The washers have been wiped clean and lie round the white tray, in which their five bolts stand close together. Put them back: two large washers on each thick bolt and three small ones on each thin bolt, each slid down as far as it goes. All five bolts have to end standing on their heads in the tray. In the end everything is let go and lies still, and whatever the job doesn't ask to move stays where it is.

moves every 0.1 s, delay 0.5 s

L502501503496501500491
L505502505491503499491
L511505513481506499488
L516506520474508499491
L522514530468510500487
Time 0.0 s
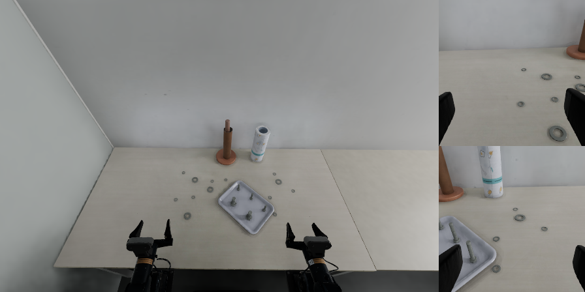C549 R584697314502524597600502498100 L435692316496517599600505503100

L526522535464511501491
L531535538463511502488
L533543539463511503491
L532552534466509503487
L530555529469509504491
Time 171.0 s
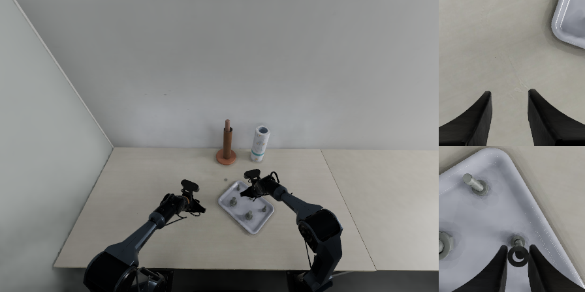C549 R544723362493594532597499525018 L470710342517589541591501459032

hold
hold
hold
R498500500
R498500500
R498500499
R498499499
R498499500
R498499500
R498499500
R498499500
R498499499
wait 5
R500501500
R500503500
R500504499
R500506499
R501507499
R501509498
R501509498
R501510498
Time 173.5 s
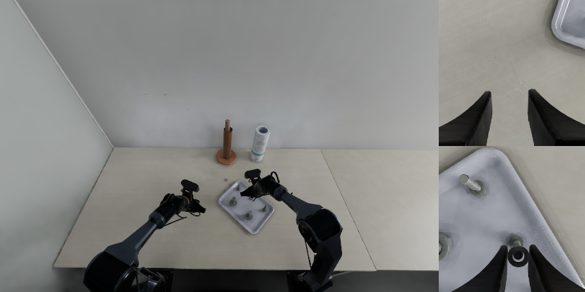C549 R544723362493594533597499524018 L470710342517589541591501459032

R501509498
R501511498
R502514497
R502517496
R502518495497500499500
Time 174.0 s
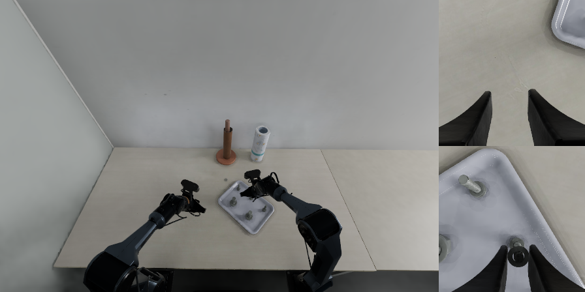C549 R544724362493594533597499524018 L470710342517589541591501459032

R500500500500500500500
R500500500500500500500
R501502499
R501502498
R501500498
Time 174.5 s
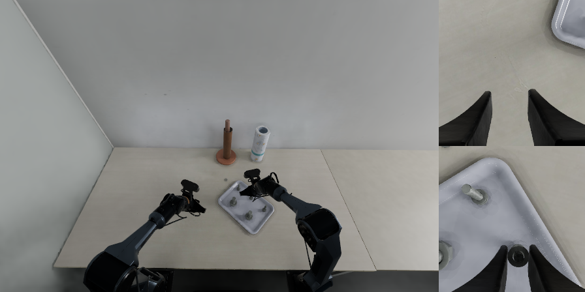C549 R543724364491593537597500524018 L470710342517589541591501459032

R500497498
R501495498
R501492498
R500493499
R500494500
R500496500
R500497499
R500497499
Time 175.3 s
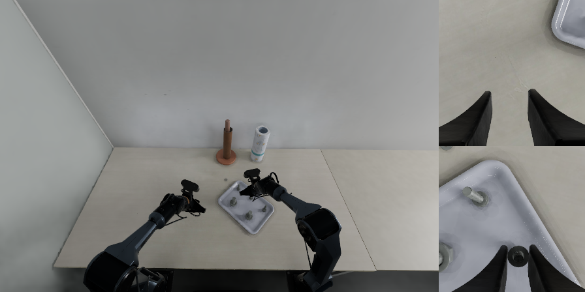C549 R543724364491593537597500524018 L470710342517589541591501459032

R500497499
R500497499
R500498500
R500499500
hold
hold
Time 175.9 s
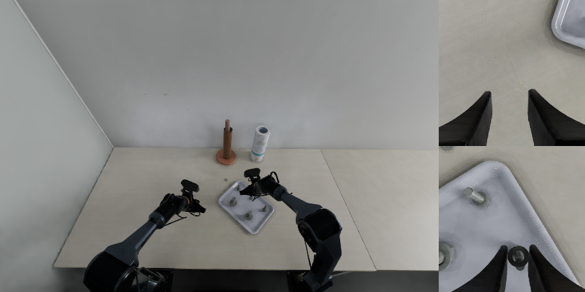C549 R543723364491593536597500524018 L470710342517589541591501459032

R501501497
R504502494
R505504493
R505506492
R503505495
R502504498
R501503500
